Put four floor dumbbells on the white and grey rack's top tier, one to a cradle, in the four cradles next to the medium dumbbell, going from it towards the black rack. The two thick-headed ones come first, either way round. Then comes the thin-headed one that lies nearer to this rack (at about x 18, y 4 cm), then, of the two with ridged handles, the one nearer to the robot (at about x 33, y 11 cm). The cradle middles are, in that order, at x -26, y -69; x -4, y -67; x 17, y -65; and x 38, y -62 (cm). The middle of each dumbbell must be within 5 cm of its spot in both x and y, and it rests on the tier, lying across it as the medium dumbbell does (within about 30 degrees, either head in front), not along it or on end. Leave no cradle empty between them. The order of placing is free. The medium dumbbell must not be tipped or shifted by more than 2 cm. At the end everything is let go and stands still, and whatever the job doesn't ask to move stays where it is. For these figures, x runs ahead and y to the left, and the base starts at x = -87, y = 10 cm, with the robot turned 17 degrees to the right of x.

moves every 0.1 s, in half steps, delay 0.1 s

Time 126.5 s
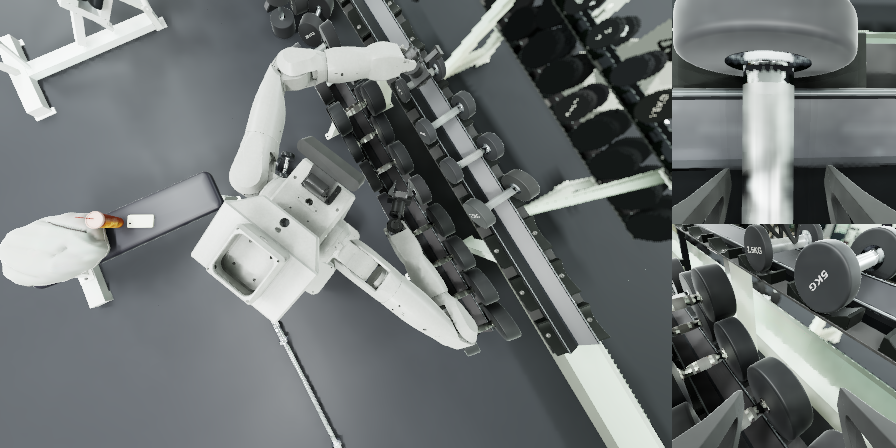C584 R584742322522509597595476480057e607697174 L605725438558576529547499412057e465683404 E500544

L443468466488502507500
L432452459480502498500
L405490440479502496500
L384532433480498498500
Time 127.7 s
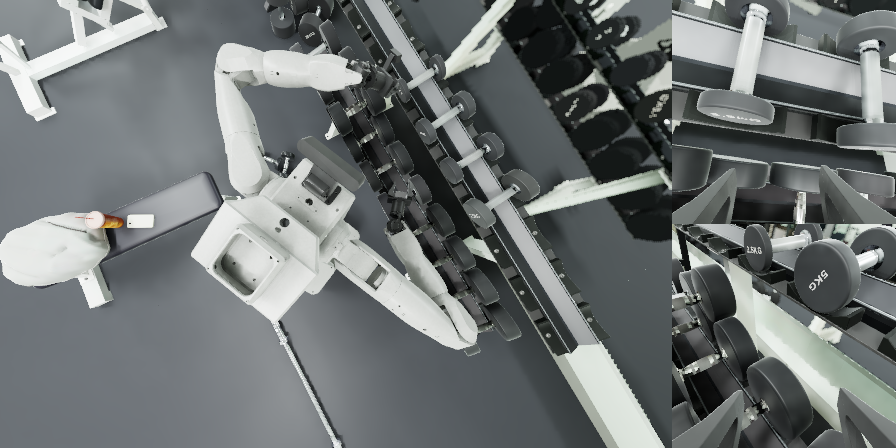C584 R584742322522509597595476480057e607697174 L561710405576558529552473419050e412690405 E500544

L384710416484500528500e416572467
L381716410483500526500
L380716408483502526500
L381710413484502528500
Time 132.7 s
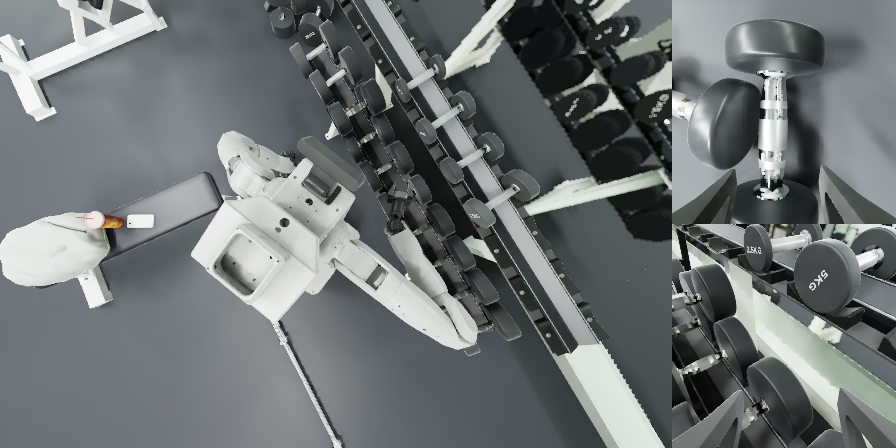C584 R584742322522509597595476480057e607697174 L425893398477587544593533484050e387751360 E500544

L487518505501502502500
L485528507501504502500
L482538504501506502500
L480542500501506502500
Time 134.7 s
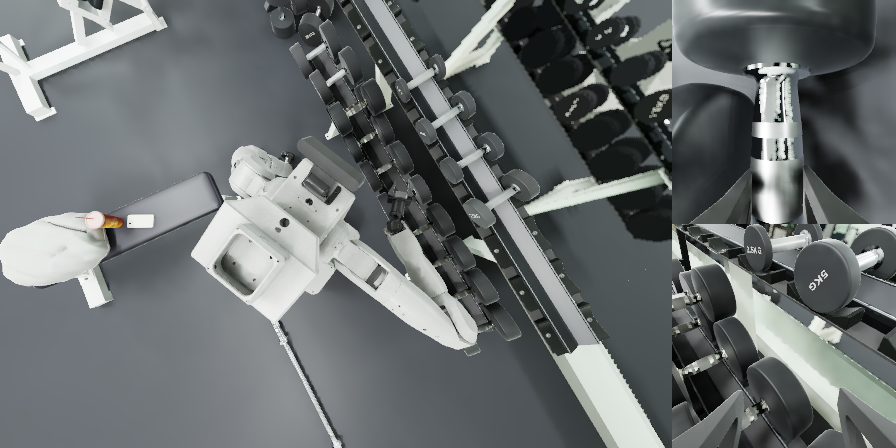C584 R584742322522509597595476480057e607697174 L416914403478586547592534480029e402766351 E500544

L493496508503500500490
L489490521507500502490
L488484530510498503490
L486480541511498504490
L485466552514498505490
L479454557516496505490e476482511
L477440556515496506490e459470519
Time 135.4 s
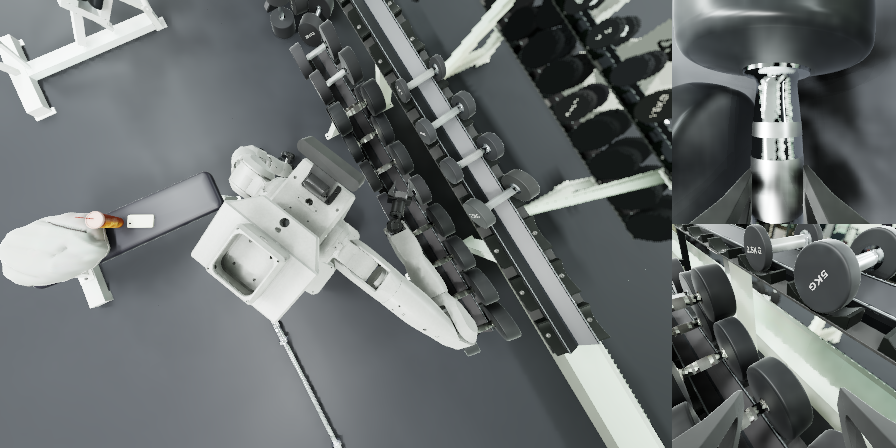C584 R584742322522509597595476480057e607697174 L416914402479586547592534480029e400764351 E500544

L479428557515496506490
L478412566516496505490
L474402571518494506490
L474400574519494505490
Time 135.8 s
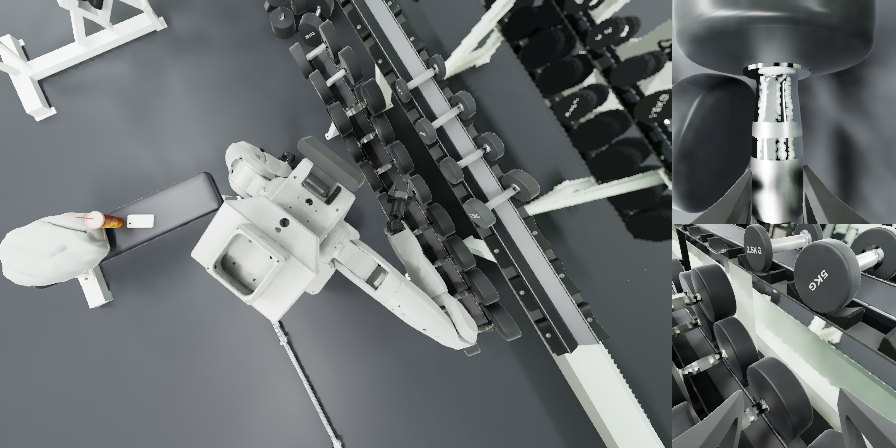C584 R584742322522509597595476480057e607697174 L418905400480587545592533478029e392758354 E500544

L477404571519494505490
L482418568518496504490
L486432564516496505490
L492450562515496503490
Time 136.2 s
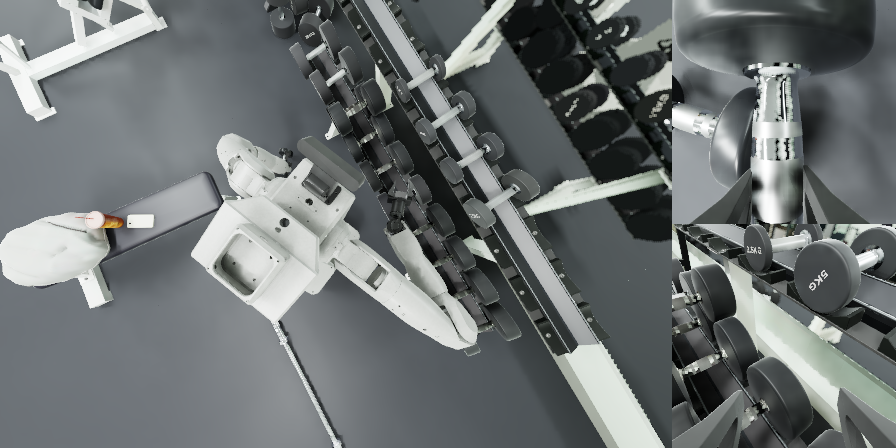C584 R584742322522509597595476480057e607697174 L415896402479586547592534479029e384752358 E500544

L494460561516494505490
L496464559515496503490
L494464561515496503490
L492462562516494505490
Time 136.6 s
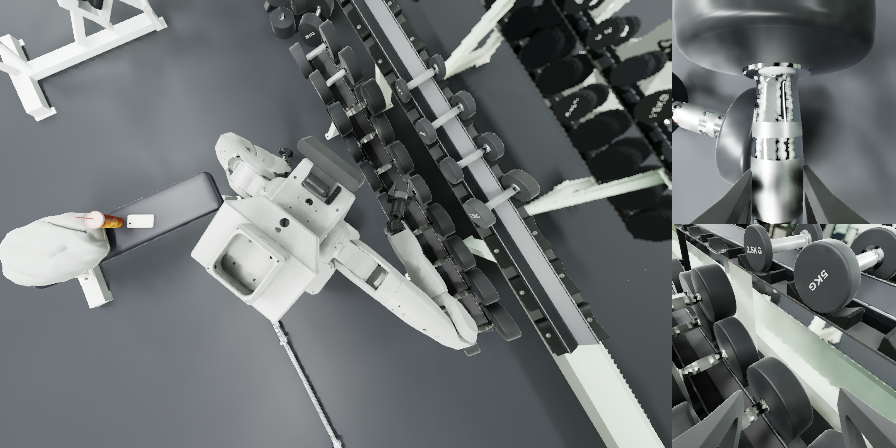C584 R584742322522509597595476480057e607697174 L415895402479586546592534479029e383750359 E500544

L492462562516494505490
L495468555514496502490
L495472549513498500490
L497478538510498503490
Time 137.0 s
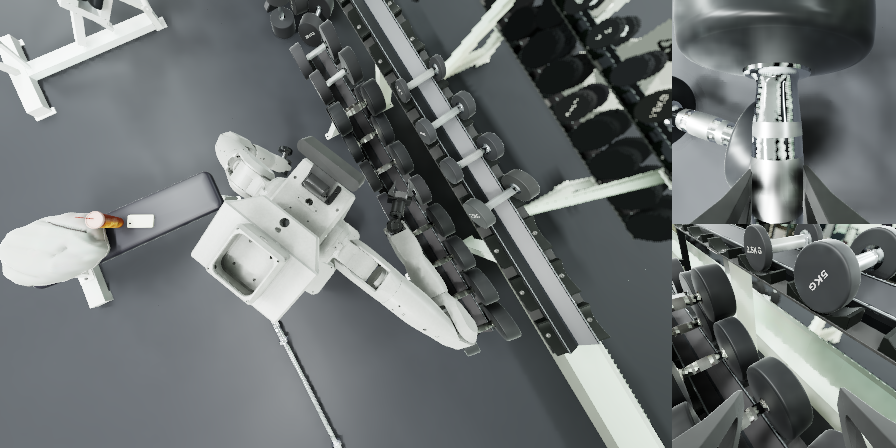C584 R584742322522509597595476480057e607697174 L415893406477584549592536482029e383750359 E500544

L495484526507498502490
L498490517
L500494510
L501496507
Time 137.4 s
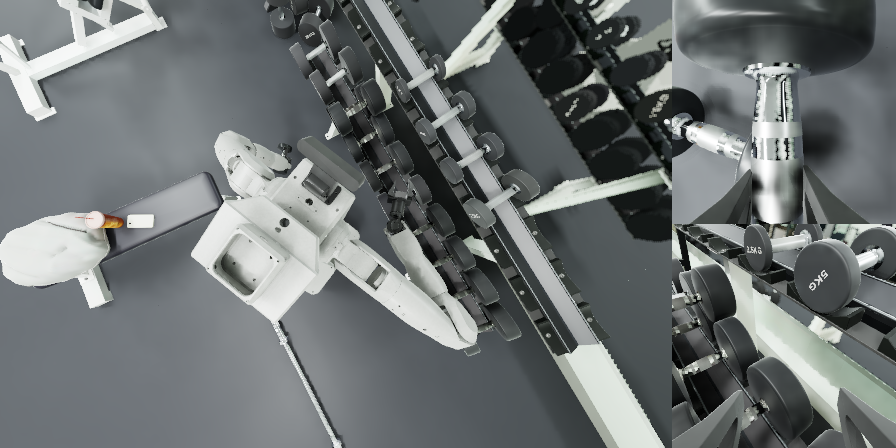C584 R584742322522509597595476480057e607697174 L414892409476583551591537483029e383749360 E500544

L499496506
L501496504
L499484508506496501490
L501474512510494500490
L508446529513490495490
L512424544517488492490
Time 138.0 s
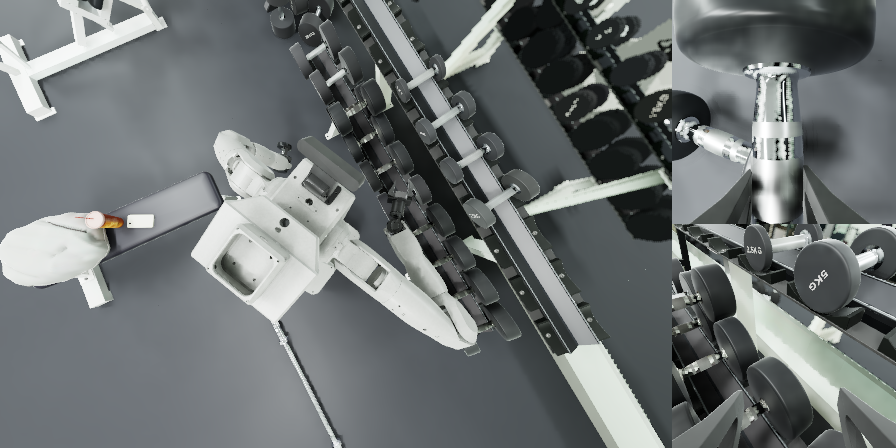C584 R584742322522509597595476480057e607697174 L416885411475580555593536490029e381745362 E500544

L515398565517488489490
L520380584519488488490
L525372594517490486490
L532368599518492484490
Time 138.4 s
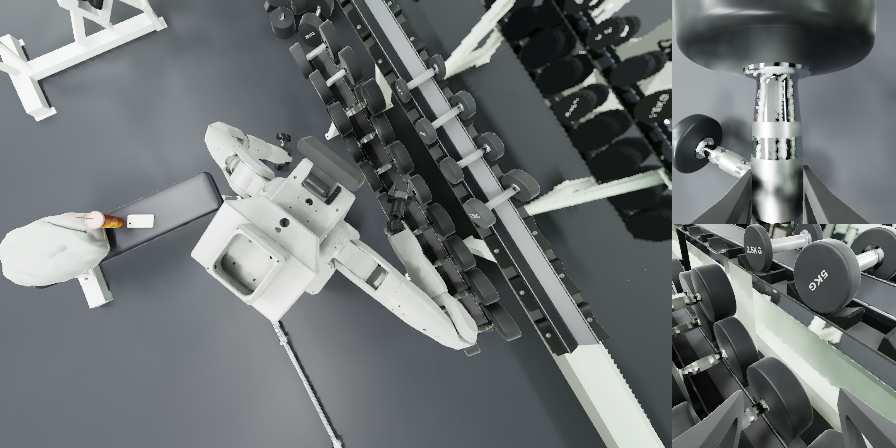C584 R584742322522509597595476480057e607697174 L419864425476576561595530501029e375735366 E500544

L542370596515496483490e469440519
L546374588512496483490e474446515
L550378580512500483490
L551382575510502484490
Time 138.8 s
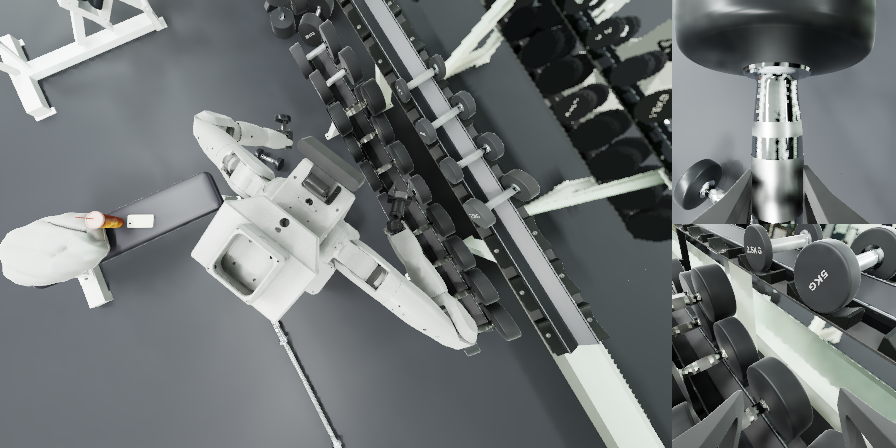C584 R584742322522509597595476480057e607697174 L426842441480573565598521507029e370724370 E500544

L552380576509502485490
L560368587512502483490
L570356600515504481490
L576348603518506481490
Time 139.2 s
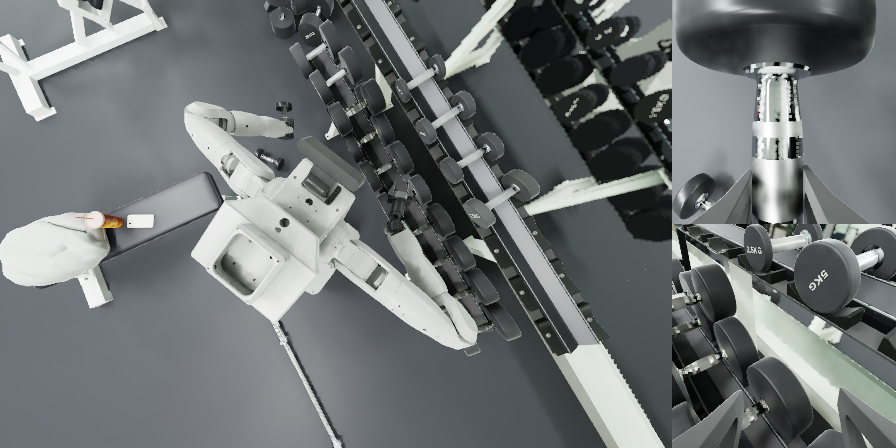C584 R584742322522509597595476480057e607697174 L432825450483573566598515509029e368717373 E500544

L579346601516506482490
L578350594516508482490
L580354587514510482490
L584354584514510482490
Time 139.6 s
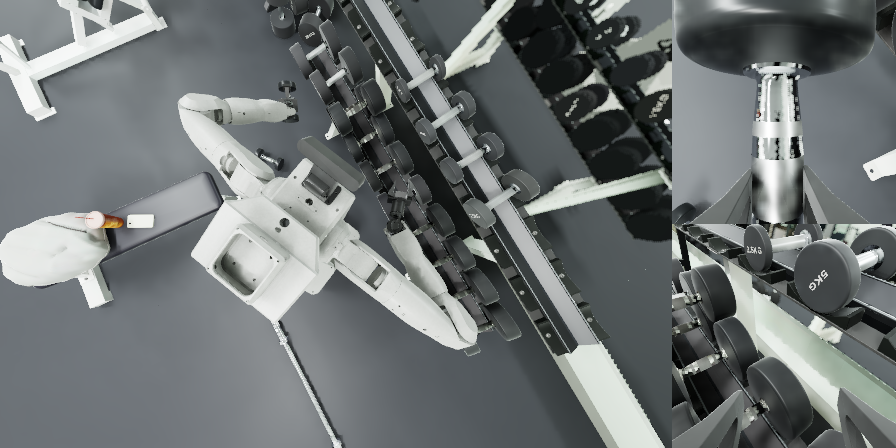C584 R584742322522509597595476480057e607697174 L443801466489571570599507508029e369711377 E500544

L591348584514512482490e515492516
L598342586516514482490e519498518
L602342582518514481490
L603348574515516483490
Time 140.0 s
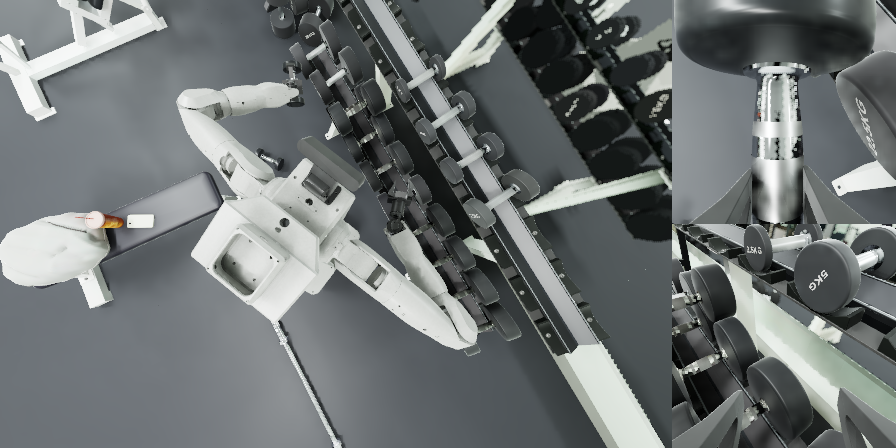C584 R584742322522509597595476480057e607697174 L454780478496569572600501505029e372710380 E500544

L607350569512518483490
L613344567514520482490
L620334566515520481490
L624328565518522481490
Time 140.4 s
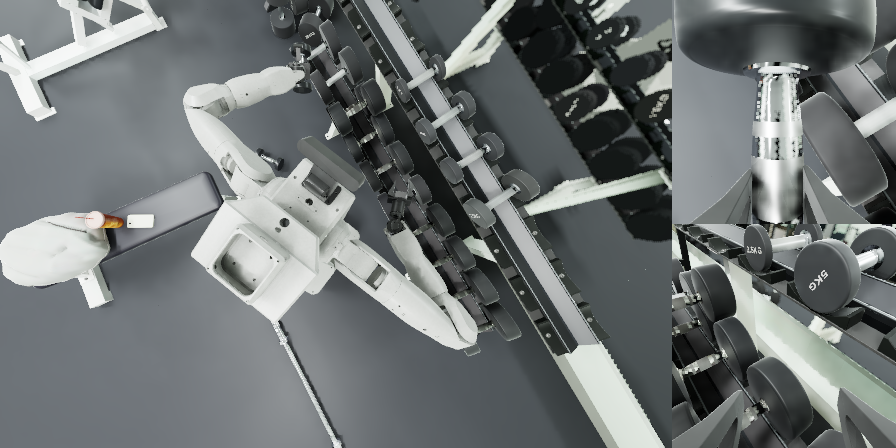C584 R584742322522509597595476480057e607697174 L469763487504569572600498497029e380711385 E500544

L630330559516524482490
L632332552515526483490
L642336542513528485490
L648338534515530486490
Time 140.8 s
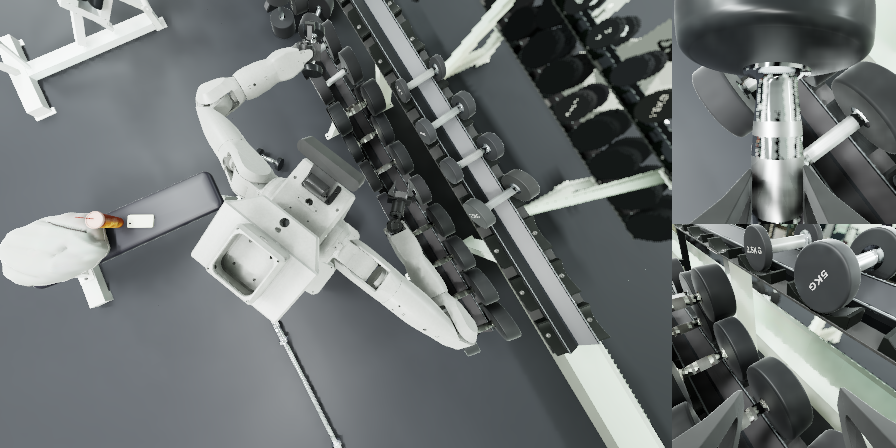C584 R584742322522509597595476480057e607697174 L483747494512568572599498486029e390713391 E500544

L658340524513532485490
L662344516513536485490
L666352505513538487490
L667360496513540490490
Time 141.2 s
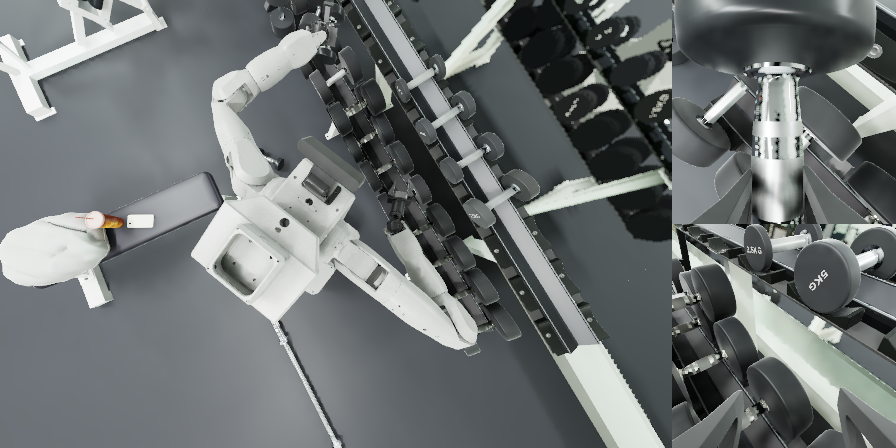C584 R584742322522509597595476480057e607697174 L508731498525567570594500466029e408712398 E500544

L670368487511540491490
L674370479509542493490
L670376471509542493490
L667378466511540491490
